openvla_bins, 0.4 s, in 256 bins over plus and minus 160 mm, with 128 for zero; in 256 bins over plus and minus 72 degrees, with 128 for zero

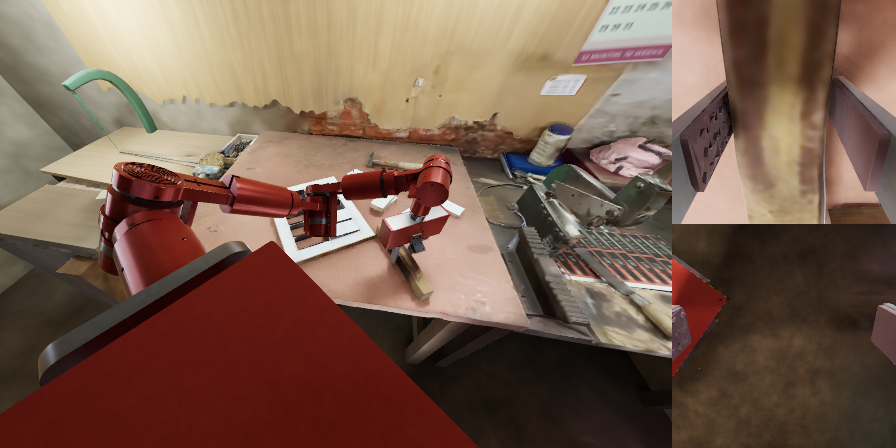R 505 377 221, 12 52 84, 99 3 -16, 94. L 193 95 645, 0 67 74, -94 25 -23, 45. Base. Head 46 47. Camera 559, 1 -68 -74

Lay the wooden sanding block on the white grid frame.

128 128 128 128 128 128 255 127 113 112 128 128 129 0 128 128 128 128 128
